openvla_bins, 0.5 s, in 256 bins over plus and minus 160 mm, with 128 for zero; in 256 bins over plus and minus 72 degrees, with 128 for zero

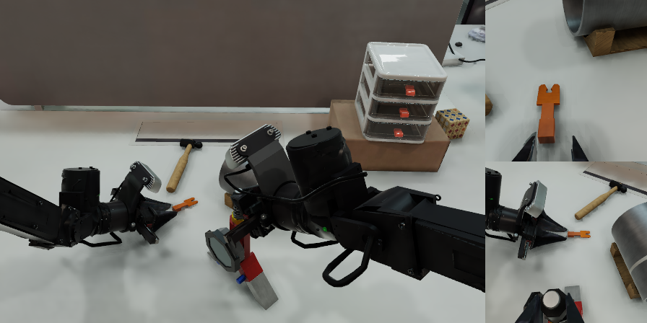R 0 52 574, -58 -3 82, 74 -44 51, 18. L -151 100 803, 72 -3 69, 61 50 -62, 24. Camera 606, 0 -77 -63

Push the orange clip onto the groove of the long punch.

128 128 128 128 128 128 0 138 128 138 128 128 128 72
